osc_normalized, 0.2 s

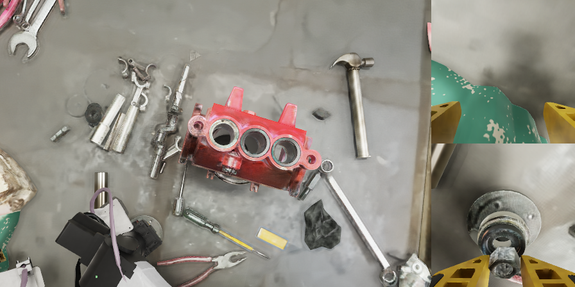R 215 125 70, -1 -1 -100, 60 -80 0, 23. L 155 370 124, -1 0 -100, -95 -30 1, 69. Camera 349 9 808, 9 -8 -99, -2 -100 7

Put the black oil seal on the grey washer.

[-0.003, 0.002, -0.017, 0.000, 0.000, 0.000, 0.82, 0.000, 0.000, 0.000, 0.000, 0.000, 0.000, -0.49]
